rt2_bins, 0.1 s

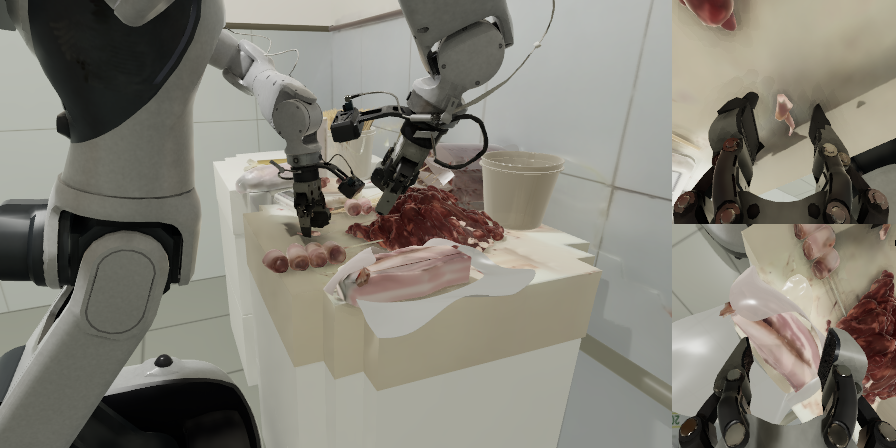R 321 -261 163, -26 39 -88, 49 84 22, 67. L 295 24 16, 8 -7 -99, -67 -74 0, 45. Camera 14 -831 355, 35 87 -34, 93 -37 0

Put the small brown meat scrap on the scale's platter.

0 128 128 128 128 128 128 112 128 128 129 128 128 128 254
